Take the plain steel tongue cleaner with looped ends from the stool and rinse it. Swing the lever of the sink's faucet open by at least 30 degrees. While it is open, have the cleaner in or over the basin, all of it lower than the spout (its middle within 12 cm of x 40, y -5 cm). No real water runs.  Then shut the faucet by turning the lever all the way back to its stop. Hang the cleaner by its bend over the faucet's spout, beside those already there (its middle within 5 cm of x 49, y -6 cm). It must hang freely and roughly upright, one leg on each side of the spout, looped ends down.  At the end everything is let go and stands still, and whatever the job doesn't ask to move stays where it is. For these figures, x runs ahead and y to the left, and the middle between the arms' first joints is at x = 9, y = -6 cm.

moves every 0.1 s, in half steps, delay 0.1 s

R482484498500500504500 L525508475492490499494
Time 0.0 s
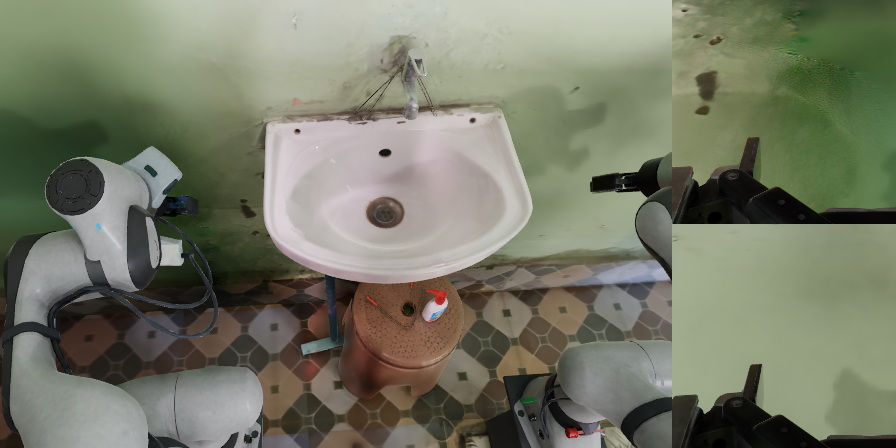C560 R645692392495587549400498493087e643654241 L425696374497589546400500494088e453652227

R466466498501502506500 L551514448486482500494
R439442493503502510493 L585518412480472502487
R416422489504502514493 L608514385481468506493
R397406483506502515490 L622510366489468511487
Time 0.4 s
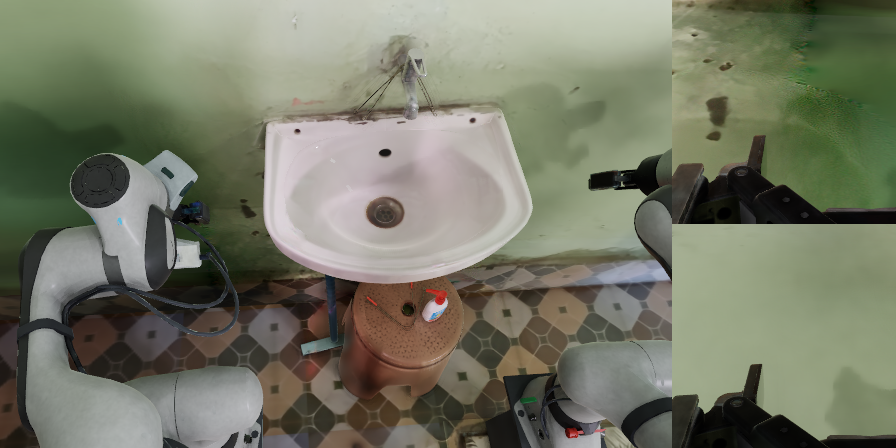C560 R642689392494587550400497493084e643653241 L433700368494593536401499486078e455654226

R391398478506500517500 L625508355495470513494
R386396475508500517493 L627512355504474514488
R388398470508498517500 L629518359510478513494
R388400466508498517493 L632526370515484512488
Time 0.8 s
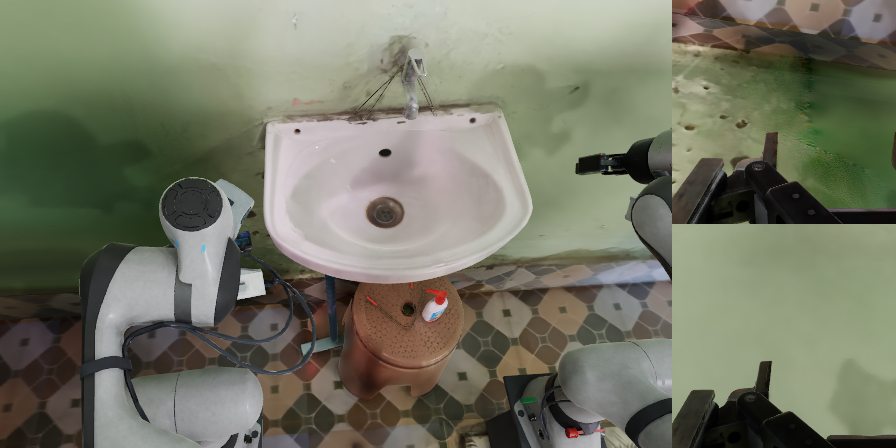C560 R628676391489584552401492493075e645653241 L453701349484595526404491472066e460670216

R388402466508498517500 L633534378517488510493e409644442
R388404466508498515493 L635544392521490508487e393614460
R388406466508498515500 L638554404521492504493
R386408467506500515492 L644566419520494500487
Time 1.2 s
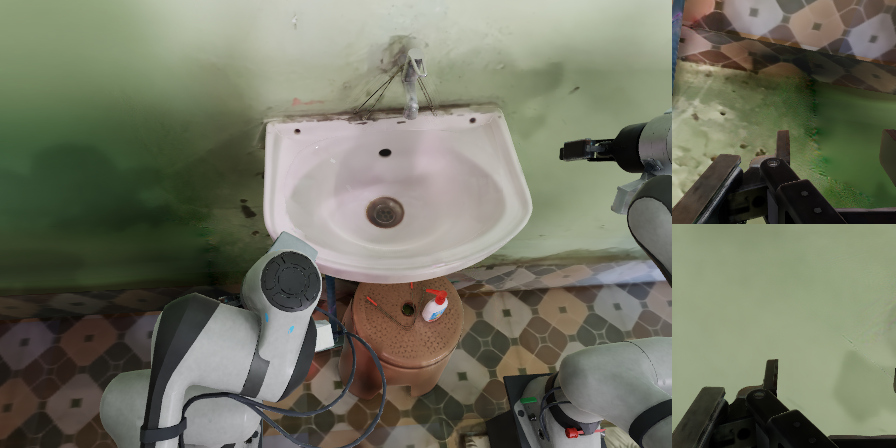C560 R613663388484581557401487490068e646654241 L475706331476592531407488464053e452688208

R386408471506500517500 L643574434520492498493e427522498
R384410473506502517493 L638584454521488494488e454498503
R383410479504502518500 L640592472521486490493
R381412481504502518493 L640608488517484486487
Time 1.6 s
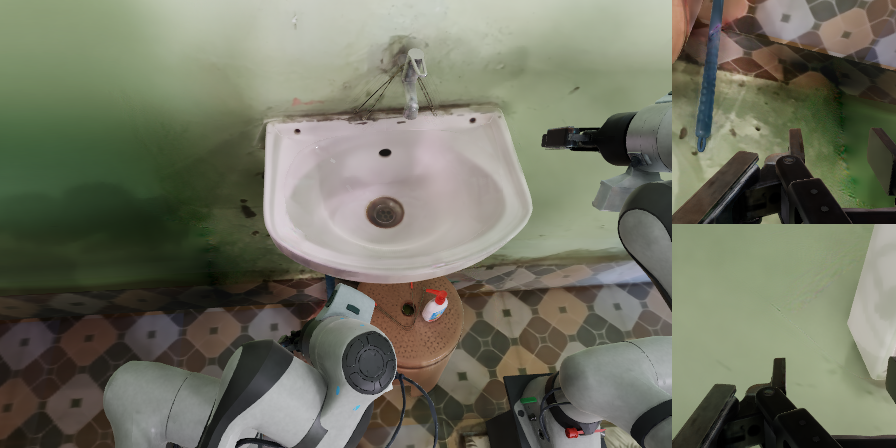C560 R597650384479576561402481489061e645653241 L497718322476589539409493459040e442694207

R379412483504502520500 L637618501512482485493e539446510
R380412485504502520500 L629626518508478483494e568438512
R380412487504504520500 L624634526504476479500
R380412489506504519500 L617638541499472476500
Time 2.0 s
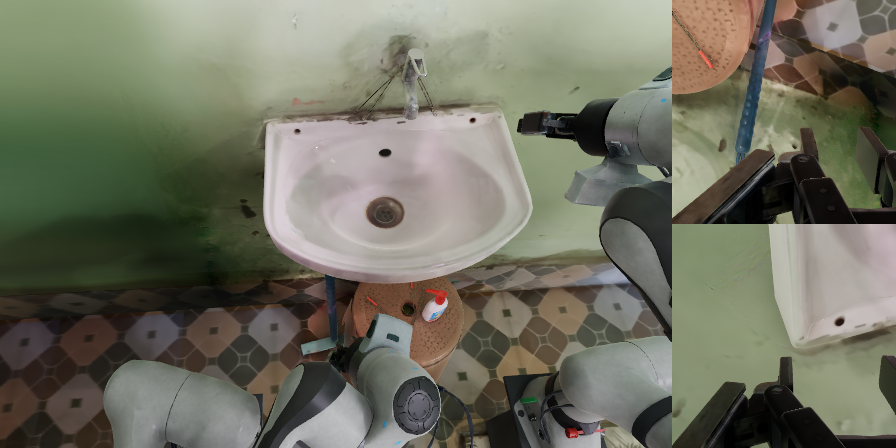C560 R579637380474571565404475489055e642650244 L519739323481586547413507451030e449692207

R379410494508504519500 L611640554497470476500
R381412497510502519500 L599638571495468474500
R381412499510502517500 L592638582493468473500
R386420503510502517500 L579630594486472469500
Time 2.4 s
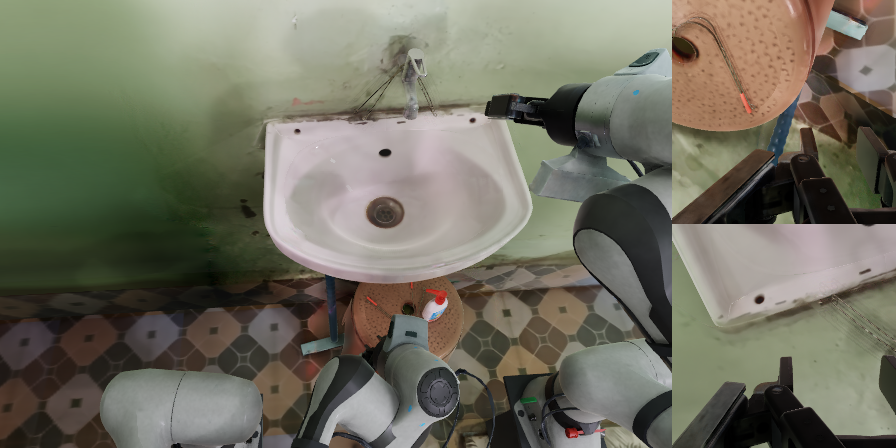C560 R564627378470567568406469488055e639647247 L532758330485588545421516441030e465689210

R388424505510502515500 L572622601482474468500
R398436509508502515500 L555600598479482470500
R405444513508502513500 L547580591475488473500
R419454515506502513500 L537556574475494477500e608448601
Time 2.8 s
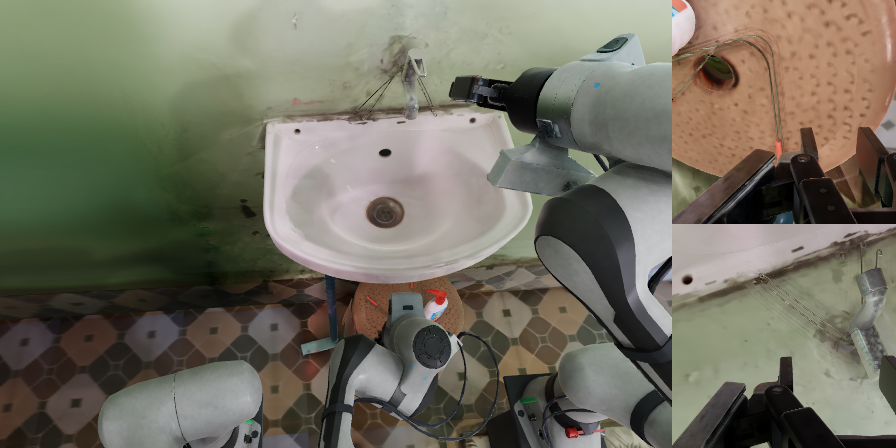C560 R549618377467561572407466486055e633644251 L541777346492593537433522430030e489689221

R427462516503502512500 L531538559477498478500
R451470514501502510500 L526520531484502484500
R469476510499502508500 L519506510491502489500
R485480508499502508500 L515498494497504492500
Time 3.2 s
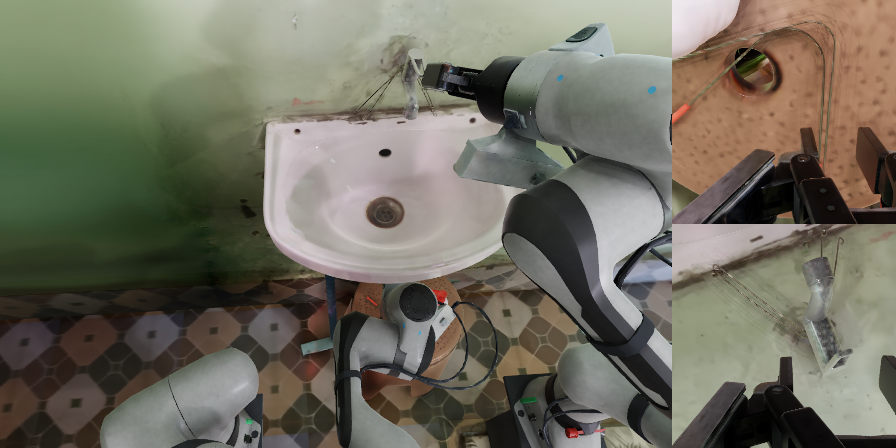C560 R540615378466559573408464485055e629642254 L543784356499596527437521425030e503685233

R491484505499502508500 L511496489500504496500
R492486503499502506500 L507496489
R492488503499502506500 L503496494
R492488503 L502496496
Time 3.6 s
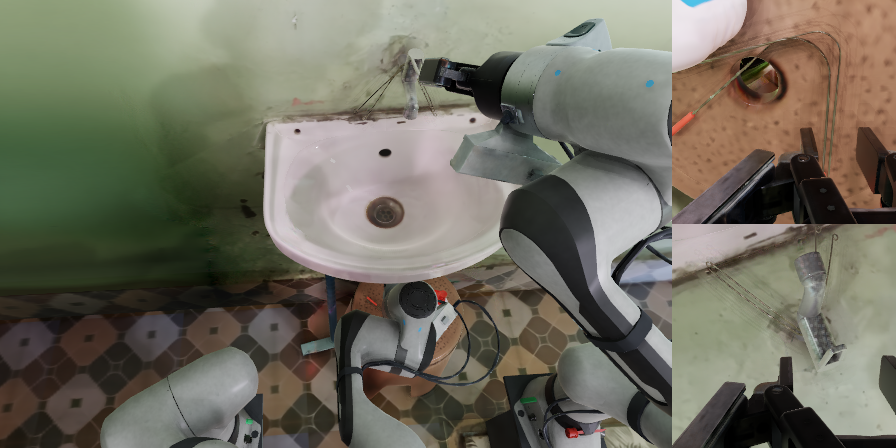C560 R539614379465558573408463486055e628641255 L545784356501596526436521426030e504683234

R494494503 L500498496
R496498502 L496498498
L494498499
L494498499
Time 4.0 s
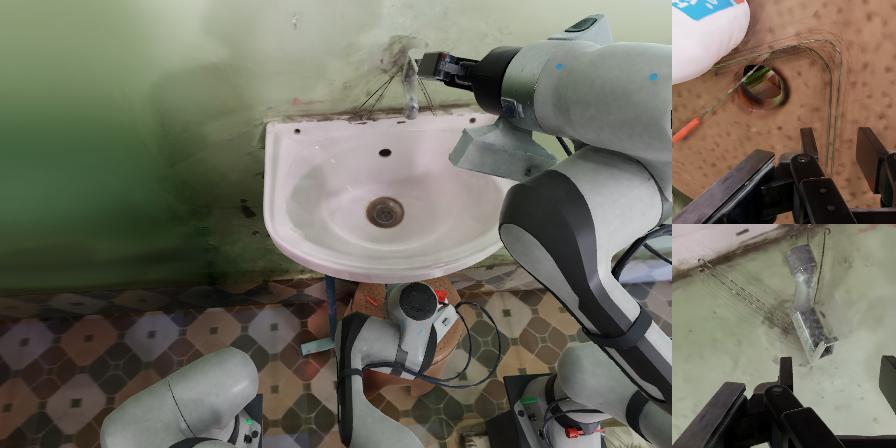C560 R538613379464558573409461487055e627641256 L546784355501596527436521426030e503683234

L494500499
hold
hold
hold
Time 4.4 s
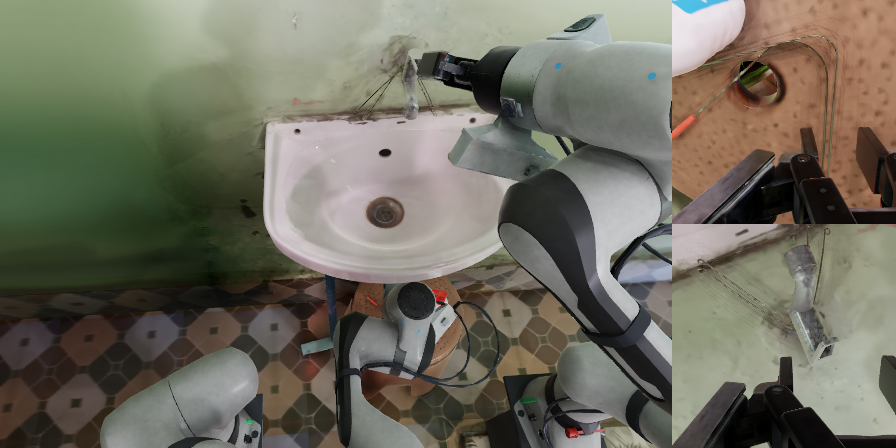C560 R538613379464558573409461487055e627641256 L545784355501596526436521426030e503682234

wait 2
L501502506
L501504512
L502508514
L502512518500498500500
L500518520
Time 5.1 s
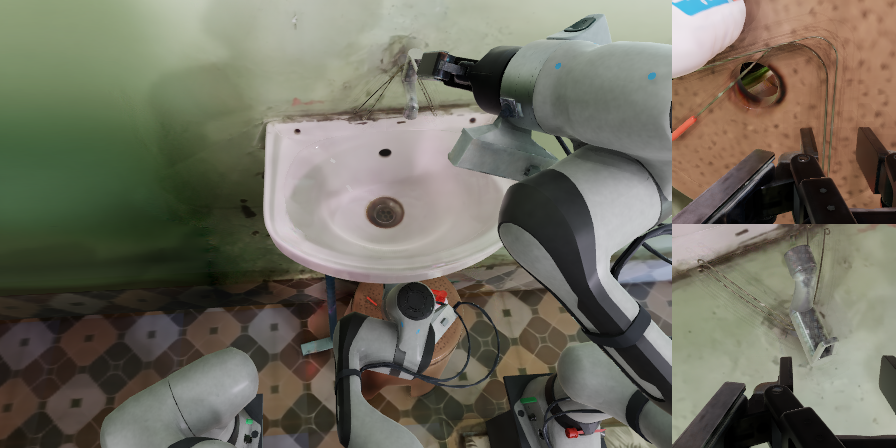C560 R538613379464558573409461487055e627641256 L545784355502596527436522426030e503682234

L500520520
L502524518
L506526515
L508526513
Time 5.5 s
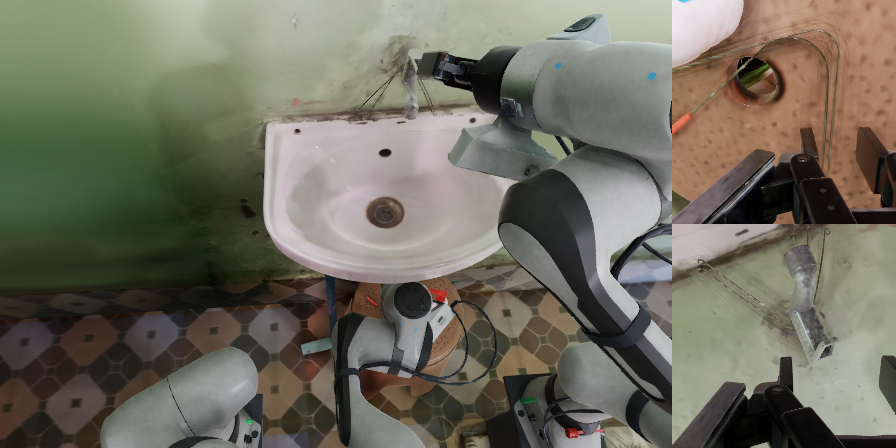C560 R538613379464558573409461487055e627641256 L544786356502596526437522426030e504683235

L510524513
L500500500
L500500500
hold
